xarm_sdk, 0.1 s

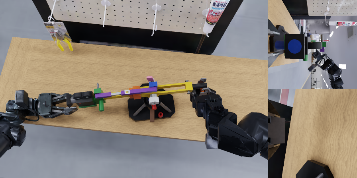R 496 -210 259, 71 9 -70, -19 98 -8, 46. L 415 243 231, 18 -98 5, -98 -18 -1, 33. Camera 136 -7 1164, 36 4 -93, 11 -99 0
right.set_servo_cartesian([495.9, -210.1, 258.7, -173.9, 45.1, -164.5])
right.set_gripper_position(370)
left.set_servo_cartesian([414.9, 243.3, 230.7, -8.4, -87.0, 108.7])
left.set_gripper_position(260)

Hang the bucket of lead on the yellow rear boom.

right.set_servo_cartesian([495.0, -203.0, 258.6, -173.9, 45.3, -164.6])
right.set_gripper_position(15)
left.set_servo_cartesian([415.0, 243.2, 230.7, -7.9, -87.1, 108.2])
left.set_gripper_position(261)
